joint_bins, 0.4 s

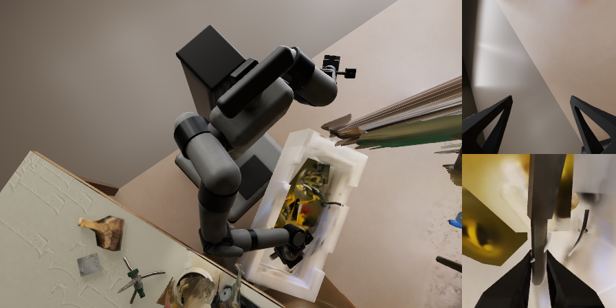R joints -26 27 -63 -82 -38 57 -63, 429 -164 -187, -8 -20 -98, 99 -14 -5, 21. L joints 33 11 52 -73 -4 27 2, 34 585 -291, -8 63 -77, 61 -58 -54, 89. Torso joints 575. Base. Camera 197 -209 1134, -13 12 -98, 68 73 0

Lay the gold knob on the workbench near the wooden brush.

130 127 127 123 130 145 127 41 128 128 128 128 128 128 128 252 128 128 128 128
